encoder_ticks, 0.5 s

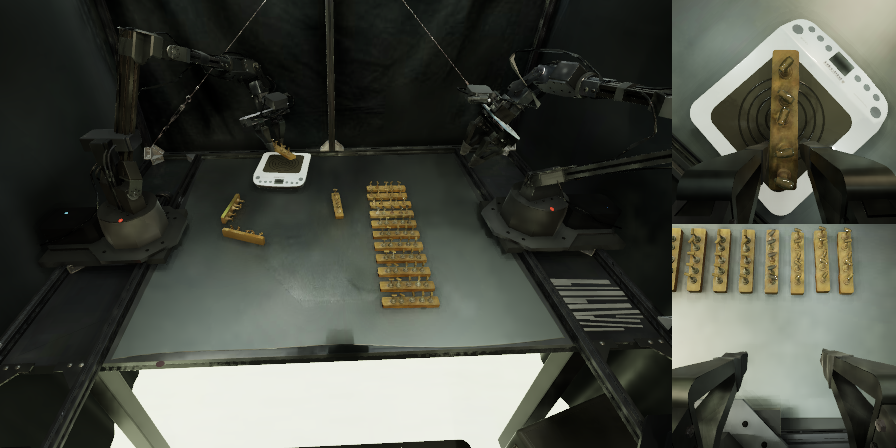R joints -73 -52 60 33 73 -79, 95 -322 161, 1 57 -82, 100 -1 1, 54. L joints 57 26 -5 -25 79 116, 330 169 83, -34 -29 -90, -67 74 1, 22. Camera -696 24 588, 79 -3 -62, -4 -100 -1
1222,1451,2734,2427,2875,1152,54,2701,2341,1993,1765,2949,3366,22

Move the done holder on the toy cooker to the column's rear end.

1222,1451,2734,2427,2875,1152,54,2700,2328,1983,1765,2953,3362,0
